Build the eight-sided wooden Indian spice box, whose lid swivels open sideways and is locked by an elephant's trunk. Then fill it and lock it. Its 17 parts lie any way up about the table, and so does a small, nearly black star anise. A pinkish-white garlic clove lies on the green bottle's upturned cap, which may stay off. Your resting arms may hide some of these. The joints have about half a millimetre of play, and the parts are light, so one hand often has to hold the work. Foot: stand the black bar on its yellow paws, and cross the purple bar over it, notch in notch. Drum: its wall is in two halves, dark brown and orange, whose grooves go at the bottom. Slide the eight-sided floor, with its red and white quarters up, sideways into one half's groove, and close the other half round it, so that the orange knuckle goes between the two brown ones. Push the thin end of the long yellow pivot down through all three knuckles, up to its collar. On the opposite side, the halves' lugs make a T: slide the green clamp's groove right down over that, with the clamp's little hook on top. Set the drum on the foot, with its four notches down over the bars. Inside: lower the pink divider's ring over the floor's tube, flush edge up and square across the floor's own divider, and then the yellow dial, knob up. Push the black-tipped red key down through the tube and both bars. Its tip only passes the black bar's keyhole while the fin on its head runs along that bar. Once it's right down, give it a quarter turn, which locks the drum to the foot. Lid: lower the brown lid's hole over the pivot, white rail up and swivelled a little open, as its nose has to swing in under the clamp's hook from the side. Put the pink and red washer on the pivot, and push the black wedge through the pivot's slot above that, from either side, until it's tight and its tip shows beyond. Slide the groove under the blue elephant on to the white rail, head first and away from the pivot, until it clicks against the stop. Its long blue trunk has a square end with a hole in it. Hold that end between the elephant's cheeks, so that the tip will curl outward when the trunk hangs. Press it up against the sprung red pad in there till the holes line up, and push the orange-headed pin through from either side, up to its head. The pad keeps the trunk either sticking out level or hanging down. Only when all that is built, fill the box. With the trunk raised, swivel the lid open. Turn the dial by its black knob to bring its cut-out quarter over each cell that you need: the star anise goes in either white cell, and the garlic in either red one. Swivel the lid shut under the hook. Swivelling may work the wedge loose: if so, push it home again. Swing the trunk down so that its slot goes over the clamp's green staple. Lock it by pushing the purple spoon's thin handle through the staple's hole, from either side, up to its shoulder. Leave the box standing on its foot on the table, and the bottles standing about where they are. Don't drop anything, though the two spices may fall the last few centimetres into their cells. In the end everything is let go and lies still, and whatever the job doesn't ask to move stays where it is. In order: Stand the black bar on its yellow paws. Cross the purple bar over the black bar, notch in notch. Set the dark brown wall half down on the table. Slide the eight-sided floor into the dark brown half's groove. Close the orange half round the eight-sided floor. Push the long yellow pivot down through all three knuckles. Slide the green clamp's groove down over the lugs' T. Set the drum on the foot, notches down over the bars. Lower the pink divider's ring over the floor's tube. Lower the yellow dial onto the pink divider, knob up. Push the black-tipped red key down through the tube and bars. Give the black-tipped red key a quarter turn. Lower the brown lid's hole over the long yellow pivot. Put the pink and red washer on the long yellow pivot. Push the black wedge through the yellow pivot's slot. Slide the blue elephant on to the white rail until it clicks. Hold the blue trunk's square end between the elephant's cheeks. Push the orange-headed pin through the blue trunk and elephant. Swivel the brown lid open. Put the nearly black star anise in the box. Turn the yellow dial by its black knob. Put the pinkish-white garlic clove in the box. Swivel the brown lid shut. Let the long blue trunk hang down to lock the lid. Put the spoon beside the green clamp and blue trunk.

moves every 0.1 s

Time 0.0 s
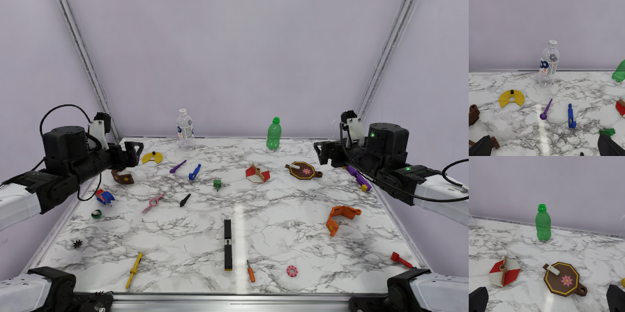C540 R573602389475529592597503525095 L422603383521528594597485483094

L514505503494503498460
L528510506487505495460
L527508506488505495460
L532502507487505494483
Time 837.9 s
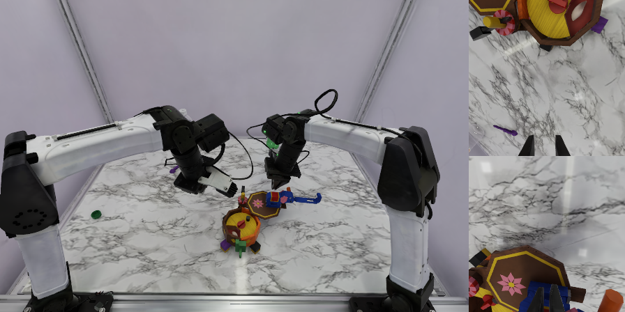C540 R533638376481598502598518504003 L478621357511596525464527411020

R502506494497501499500 L470503509498472492500
R502506494497501499500 L470503509498472491500
R502505494497501498500 L470504508498473491500
R501503496 L470504508498473490500
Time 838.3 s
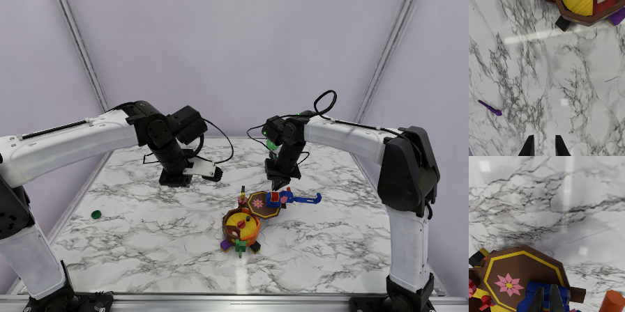C540 R533639375482598501598518503003 L468618360513595529491530405020

R501502497 L471506506498473490500
R501502498 L471507506498473490500
R501501499 L472508505498473490500
L473508504498473490500
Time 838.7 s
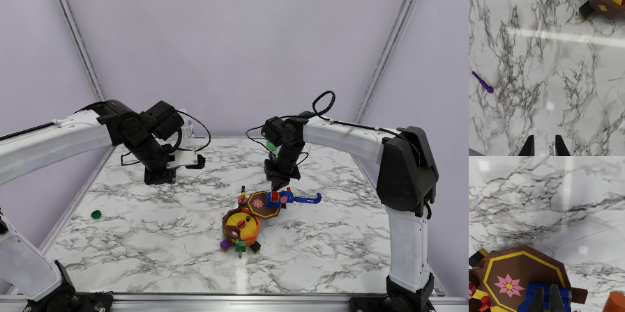C540 R533640375482598500598518502003 L457616362515593533518530406019

L473509503498472490500
L473510502498472489500
L473512502498473489500
L473512502498473489500
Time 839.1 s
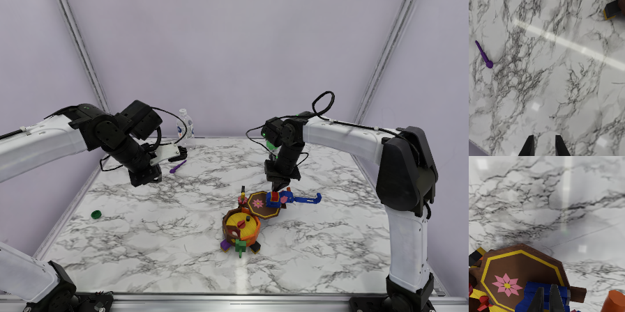C540 R533640375483599500599517502003 L447615362516591538545527415019

R500498501 L474513501498473489500
R499498502 L475513501498473488500
R499498502 L475515500498473488500
R499498502 L476515499498473488500
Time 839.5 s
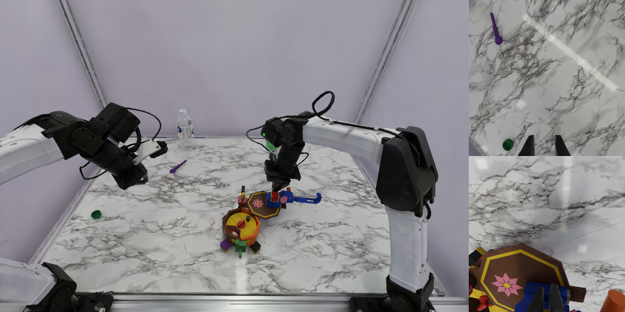C540 R533640375483599500599517502003 L437615360516589543568522430019

R499498502 L477516499499474488500
R499498501 L478517499499474487500
L486516501498481491500
L488516501498482491500
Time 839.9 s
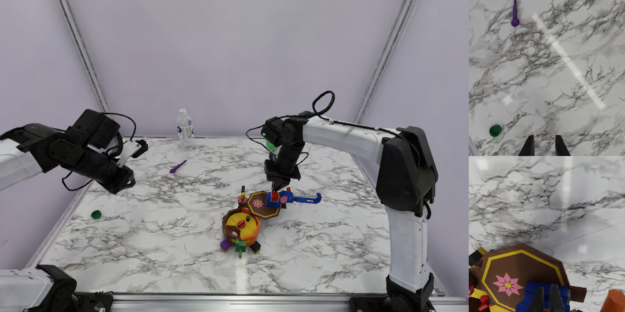C540 R533640375483599500598517502003 L429616358516587548583514447019

L490516502498484492500
L488519501498484492500
L491516501498488494500
L494515502499489495500
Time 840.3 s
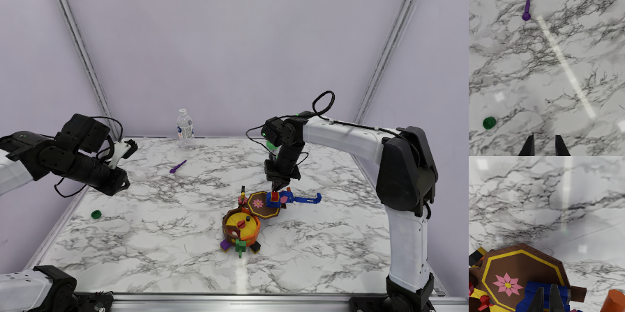C540 R533640375483599500598517502003 L425617357515585550590509458019

L495515503498490495500
L494517502498490495500
L493516502498489495500
L493516502498490495500
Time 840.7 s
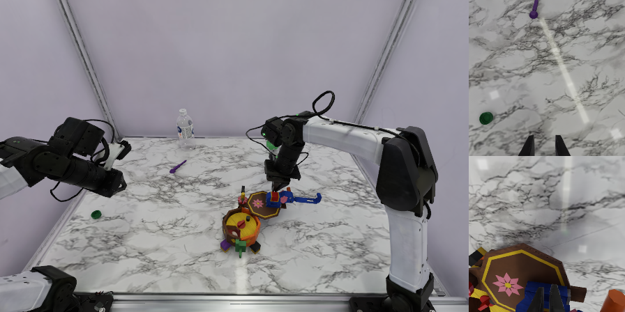C540 R533640375483599500598517502003 L423618356515584552594505466019

L494516502498491496500
L497515504498493497500
L500515504497495499500
L501514505497497499500
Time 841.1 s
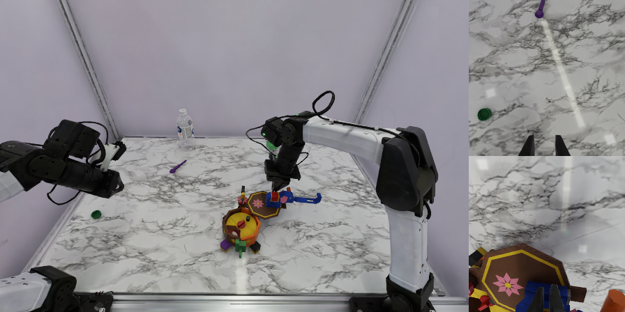C540 R533640375483599500598517502003 L422618356514583554596502471019

L501514505497498500500
L501514505497498500500
L501514505497498500500
L501513504
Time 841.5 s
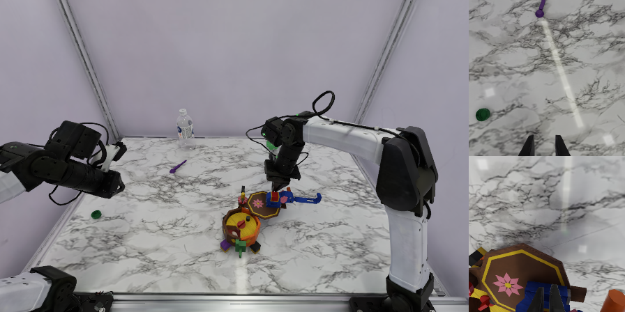C540 R533640375483599500598517502003 L422620356514583553596501472019

L500508503
L500504502
hold
hold
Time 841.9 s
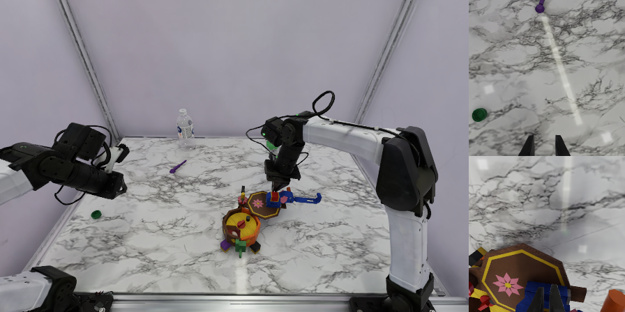C540 R533640375483599500598517502003 L422622357514585552596501473019

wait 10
R502500487
R504500474
R504500461
R502498457
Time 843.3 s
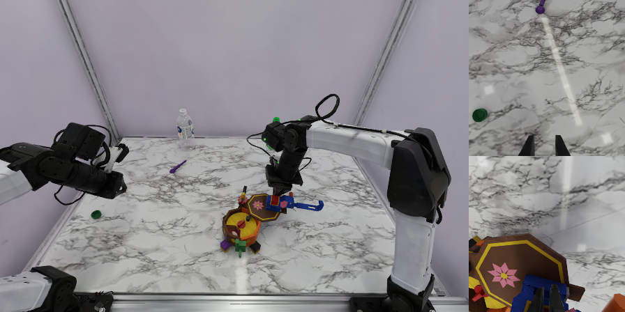C540 R534640367483598499598517504003 L422622357514584552596501473019

R496499458500501501500
R493503460
R488506463
R485506464499503499500
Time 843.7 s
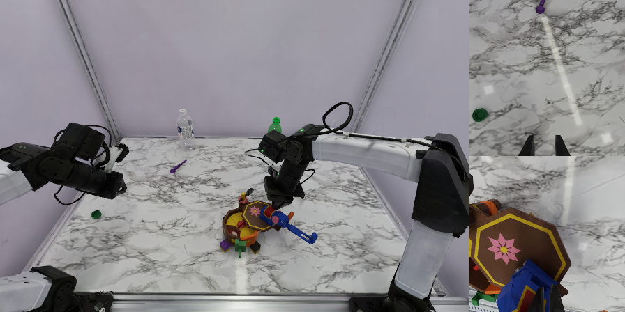C540 R530638354482598499598518506003 L422622357514584552596501473019

R480506468499504499500
R478506470499504499500
R477506476499505499500
R478506482500505499500
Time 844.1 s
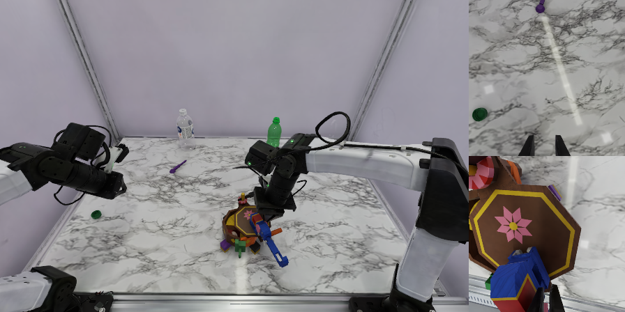C540 R522638344481598498598519507003 L422622357514585552596501473019

R480505489500505499500
R486505496500504499500
R487507499499504499500
R489507499499503498500
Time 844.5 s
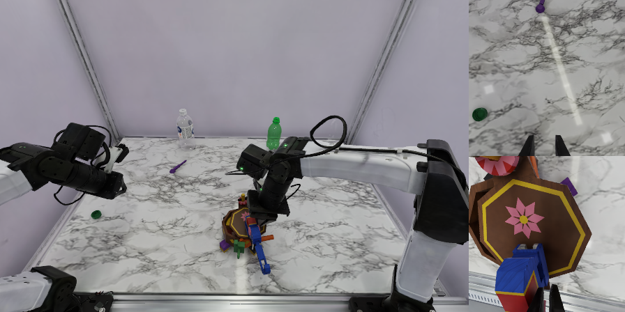C540 R518638342481598499598519505003 L422622357514585552596501473019

R487507499500503498500
R487506498
R490506499
R492506501
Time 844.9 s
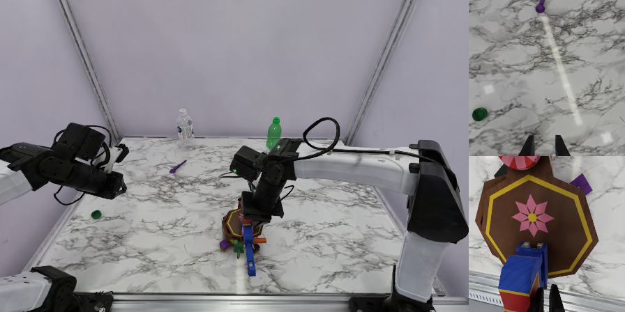C540 R514638341481598499598519504003 L422622357514585552596501473019

R492506501
R492507501
R494507501
R496507501
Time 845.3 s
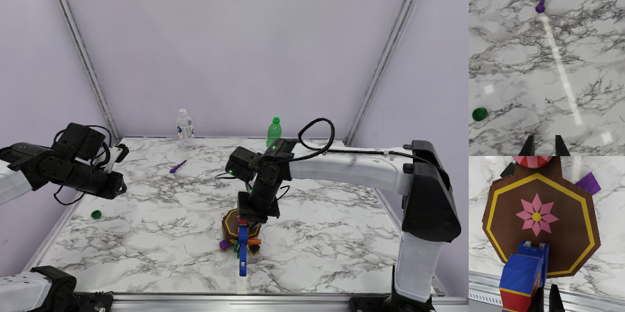C540 R512638340481598499598519504003 L422622357514585552596501473019

R498506502
R499507502
R499507502
R499507502
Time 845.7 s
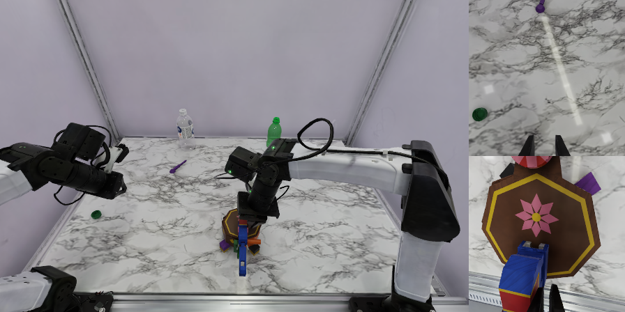C540 R512638340481598499598519503003 L422622357514585552596501473019

R499506502
R499504501
R499502500
hold
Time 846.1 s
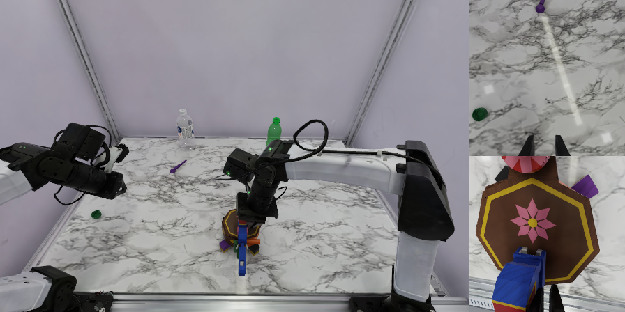C540 R512640341483599500599517502003 L422622357514585552596501473019

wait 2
R501498499
R503496499
R500496499
R497496498
R494496498
R492497498
R495498499
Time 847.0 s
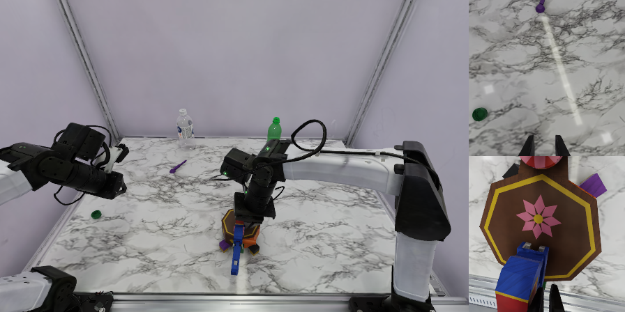C540 R510639340483598500598517503003 L422622357514585552596501473019

hold
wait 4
R504495502
R508492502
R509484502
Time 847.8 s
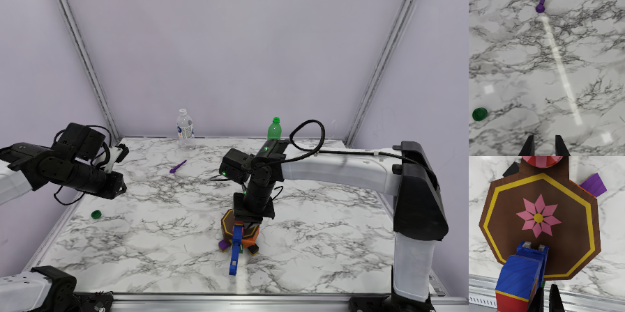C540 R510639340483599499599517503003 L422622357514585552596501473019

R509475501
R506464496503497501500
R504458491506494501500
R501468482511489499500
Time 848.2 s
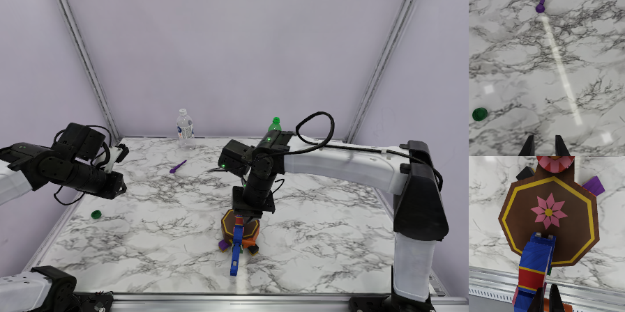C540 R508631340482598501598518505003 L422622357514585552596501473019

R500478475516484498500
R499488471519482497500
R500494474521481498500
R502500479523483498500
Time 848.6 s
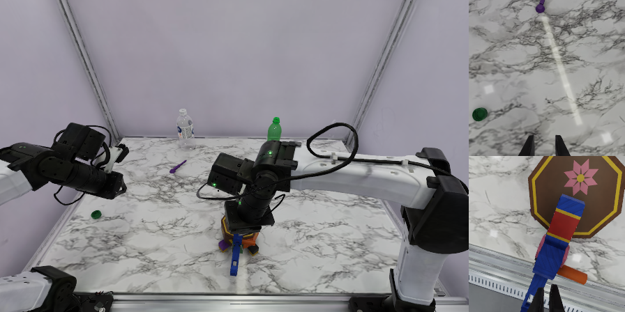C540 R505628327482598511596515525003 L422622357514585552596501473019

R500502482524483500500
R498500484524484501500
R498498488522486503500
R498496493520489503500
